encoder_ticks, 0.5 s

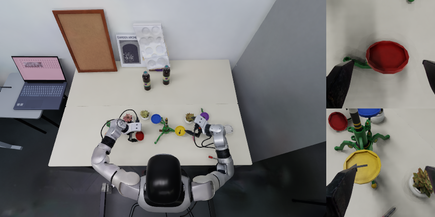R joints -35 -50 2 -8 23 46 64, 331 -129 144, 38 76 -53, 89 -45 -1, 82. L joints -60 69 -56 13 -25 15 -72, 294 174 60, -1 -51 -86, -100 -3 4, 81. Camera -9 14 1030, 44 1 -90, 3 -100 1
1647,1475,2071,1955,2306,2576,2775,82,1365,2831,1410,2196,1769,2213,1223,81

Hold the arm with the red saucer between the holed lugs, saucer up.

1647,1475,2071,1955,2306,2576,2775,82,1376,2845,1413,2202,1775,2193,1223,82
